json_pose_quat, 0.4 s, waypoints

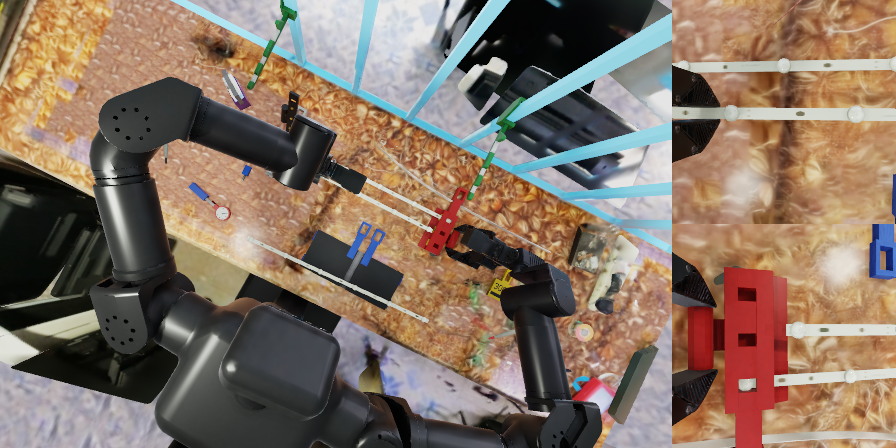R 422 -308 15, -3 35 -94, 100 7 0, 56. L 379 145 55, 0 2 -100, -100 -8 0, 11. Camera 295 32 996, -1 -1 -100, 52 -86 0
{"right": {"position": [0.422, -0.308, 0.015], "rotation": [0.131, -0.670, -0.721, -0.120], "gripper": 0.056}, "left": {"position": [0.379, 0.145, 0.055], "rotation": [0.009, -0.735, 0.678, 0.008], "gripper": 0.011}}

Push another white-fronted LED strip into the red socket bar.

{"right": {"position": [0.422, -0.307, 0.015], "gripper": 0.014}, "left": {"position": [0.383, 0.148, 0.048], "rotation": [0.008, -0.732, 0.681, 0.008], "gripper": 0.000}}
